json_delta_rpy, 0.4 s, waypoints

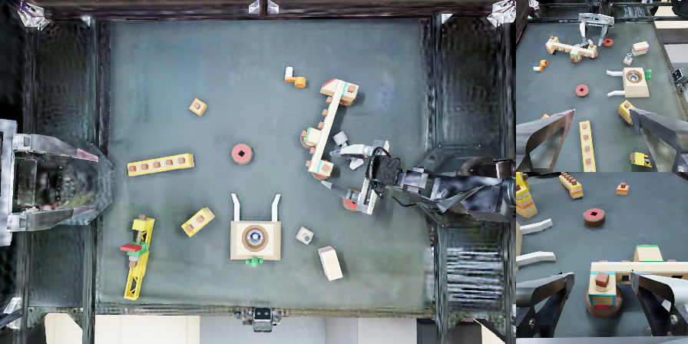R 33 -156 78, 23 84 -48, 96 -29 -4, 59. L 0 252 307, -1 -78 -62, -100 2 0, 60. Camera -1 1 700, 4 2 -100, 1 -100 -2

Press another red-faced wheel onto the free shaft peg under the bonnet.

{"right": {"position": {"x": -34.1, "y": 29.0, "z": 73.9}, "rotation": {"roll": 6.3, "pitch": 28.1, "yaw": -4.8}, "grip": 1.00}, "left": {"position": {"x": 0.0, "y": -0.1, "z": -0.2}, "grip": 1.00}}
